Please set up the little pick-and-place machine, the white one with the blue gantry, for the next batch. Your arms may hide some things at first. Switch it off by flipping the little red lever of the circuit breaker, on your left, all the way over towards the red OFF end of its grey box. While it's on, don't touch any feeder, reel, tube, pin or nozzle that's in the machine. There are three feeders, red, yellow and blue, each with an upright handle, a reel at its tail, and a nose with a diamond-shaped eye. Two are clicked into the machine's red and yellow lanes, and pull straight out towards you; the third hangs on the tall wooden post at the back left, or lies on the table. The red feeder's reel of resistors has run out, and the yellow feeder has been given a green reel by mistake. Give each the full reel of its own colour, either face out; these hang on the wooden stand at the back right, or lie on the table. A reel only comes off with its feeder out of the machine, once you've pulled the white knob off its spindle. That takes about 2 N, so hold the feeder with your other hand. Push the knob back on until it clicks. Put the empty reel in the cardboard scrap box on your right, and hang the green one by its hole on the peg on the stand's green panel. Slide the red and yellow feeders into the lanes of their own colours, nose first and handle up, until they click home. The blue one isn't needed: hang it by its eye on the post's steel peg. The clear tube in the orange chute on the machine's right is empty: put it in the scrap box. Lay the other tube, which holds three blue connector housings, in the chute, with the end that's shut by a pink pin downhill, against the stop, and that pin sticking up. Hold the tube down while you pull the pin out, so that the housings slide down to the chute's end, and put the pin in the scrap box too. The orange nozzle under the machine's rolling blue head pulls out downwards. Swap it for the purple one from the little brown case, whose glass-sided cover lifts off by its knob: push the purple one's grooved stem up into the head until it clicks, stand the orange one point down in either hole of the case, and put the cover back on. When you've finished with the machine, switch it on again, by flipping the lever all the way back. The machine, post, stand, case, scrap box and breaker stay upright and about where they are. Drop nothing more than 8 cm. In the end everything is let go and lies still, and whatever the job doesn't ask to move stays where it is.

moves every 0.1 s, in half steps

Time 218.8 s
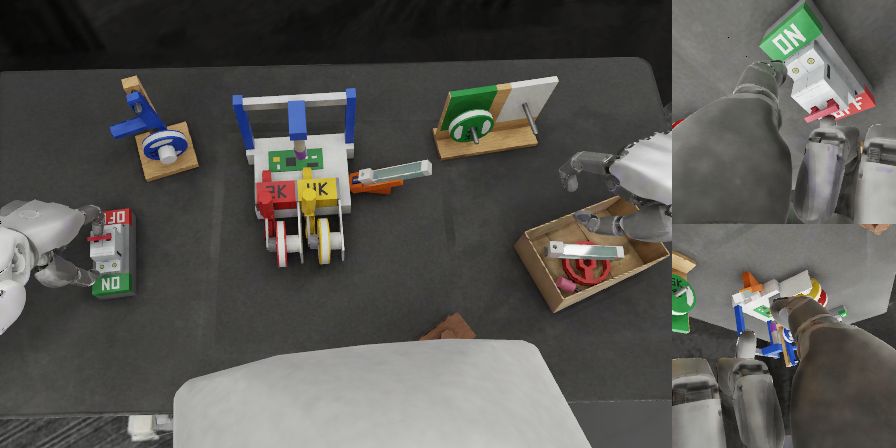C568 R573655323460591514525526407025e612561246 L414689318501600500488500599054e387588237

L501502486
L501504486
L501504488
L500488498
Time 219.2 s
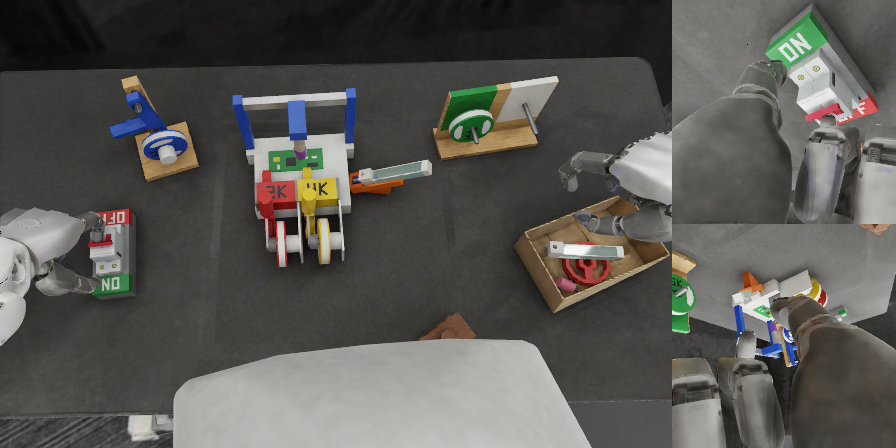C568 R573655323460591514525526407025e612561246 L415689316500600500487500599054e386589235

L500472506
L499466510
L499470510
L500484506
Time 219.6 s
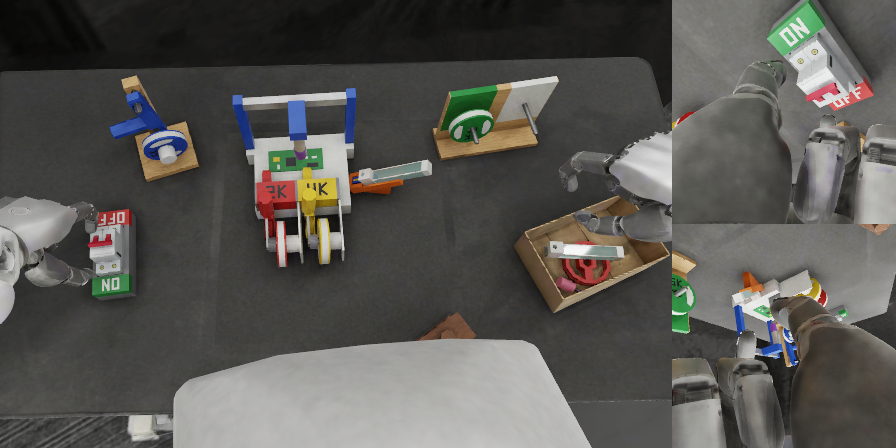C568 R573655323460591514525526407025e612561246 L414684317500600500487500599054e386588232

L500496502
hold
hold
L506486498502504498500
L512474499504506494500
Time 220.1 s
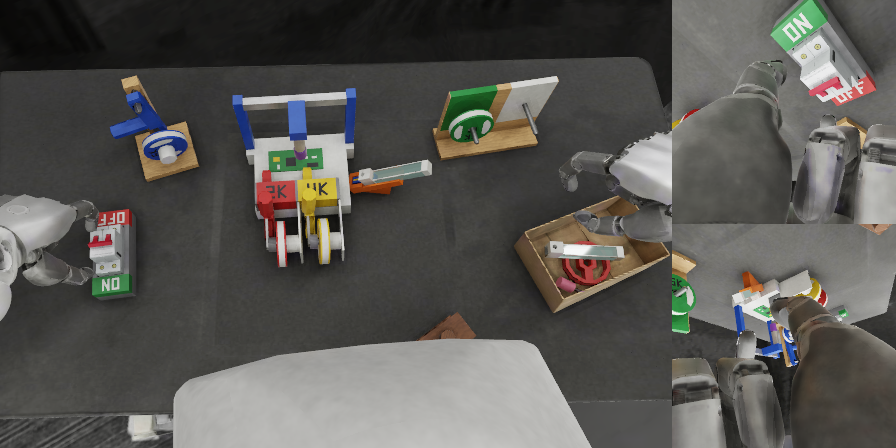C568 R573655323460591514525526407025e612561246 L415681317502600501489499599054e385588229

L522450498515514485500
L532430496522522476500
L534422497524526470500
L537418495525528466500
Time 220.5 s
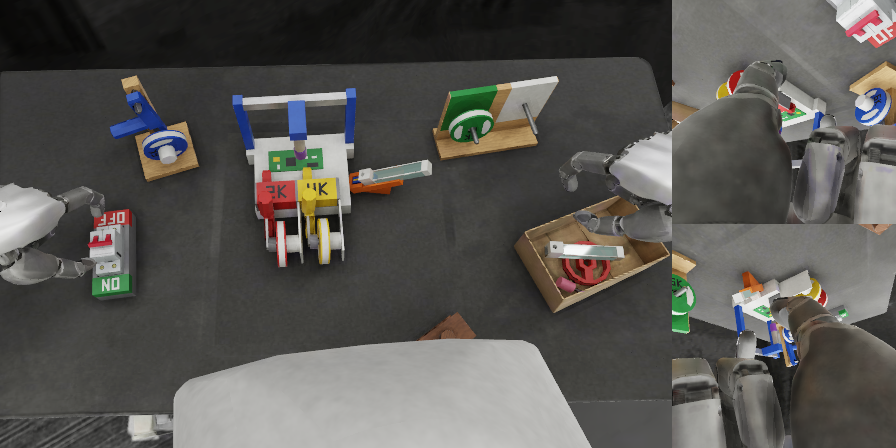C568 R573655323460591514525526407025e612561246 L423666316523596514506484599054e383591218

L531430494518524471500
L524444496511518481500
L518462499507510488500
L512476499504506494500
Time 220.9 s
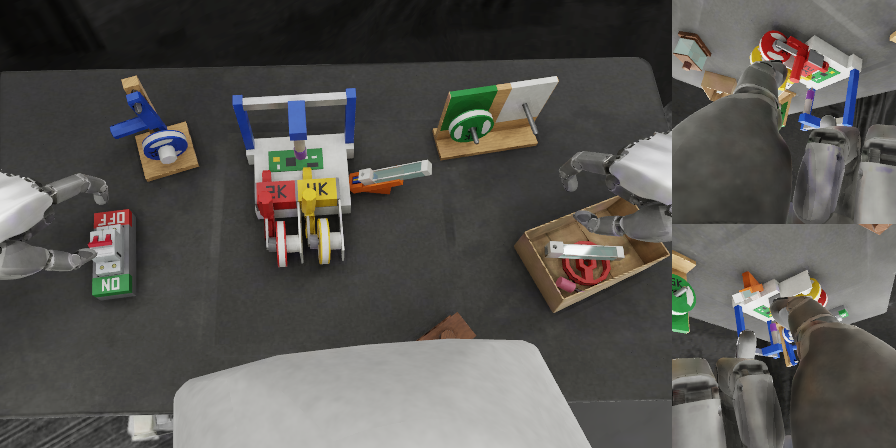C568 R573655323460591514525526407025e612561246 L428656315537591518514475596054e383593213

L506488498
hold
hold
hold
